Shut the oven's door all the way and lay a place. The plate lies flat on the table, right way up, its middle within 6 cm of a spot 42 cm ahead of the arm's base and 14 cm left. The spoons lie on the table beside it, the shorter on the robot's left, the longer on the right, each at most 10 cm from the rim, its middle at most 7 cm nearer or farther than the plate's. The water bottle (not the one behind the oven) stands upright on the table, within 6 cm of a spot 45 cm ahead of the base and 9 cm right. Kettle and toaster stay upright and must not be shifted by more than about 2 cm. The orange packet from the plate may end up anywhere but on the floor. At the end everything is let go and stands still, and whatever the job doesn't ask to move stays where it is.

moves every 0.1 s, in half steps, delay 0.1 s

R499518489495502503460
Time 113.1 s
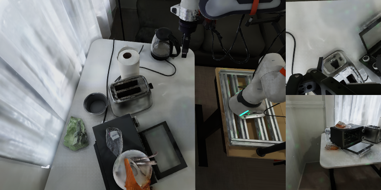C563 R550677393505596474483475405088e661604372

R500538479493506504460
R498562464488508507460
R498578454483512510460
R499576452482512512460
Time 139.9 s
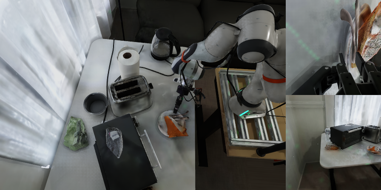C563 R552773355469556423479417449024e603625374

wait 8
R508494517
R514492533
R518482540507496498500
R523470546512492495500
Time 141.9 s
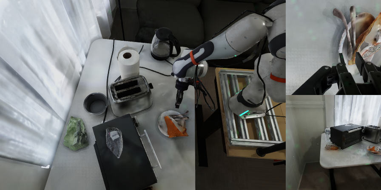C563 R555762360491581441484441421024e621612369

R546496461543476479500
R546496463545476479500
R543496464545478481500
R541496466545478481500
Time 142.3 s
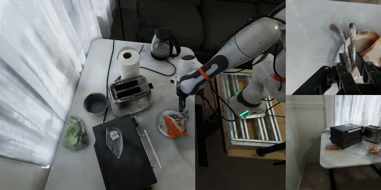C563 R561762354507592460491461408024e627609365

R538496467542480483500
R535496472538482483500
R531496479532486488500
R527498487528490489500
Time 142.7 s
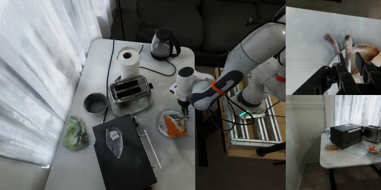C563 R565762348518597481501481402024e630609362

R524496490524492490500
R523496492522492489500
R522496494520492489500
R522494494520494487500
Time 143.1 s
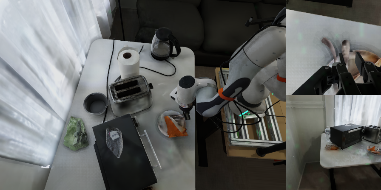C563 R567762346520598492506491401024e630608360

R520494495520494487500
R515494498516496488500
R512496503513498491500
R508498508508500492500
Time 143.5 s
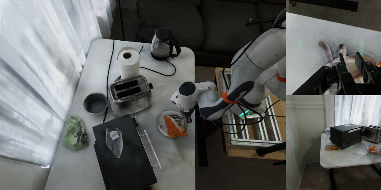C563 R569762344523597499510497401024e631608359

R509498511508502492500
R509498511508502492500
R509498511508502492500
R506500510506500493500
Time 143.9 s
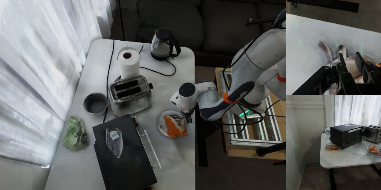C563 R569761344524597500510498400024e631608359

R502500507505500495500
R498502506
R499502504
hold
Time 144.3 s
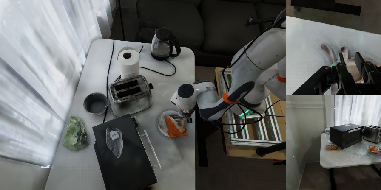C563 R570761345526596503509500400024e630609359

hold
hold
hold
hold
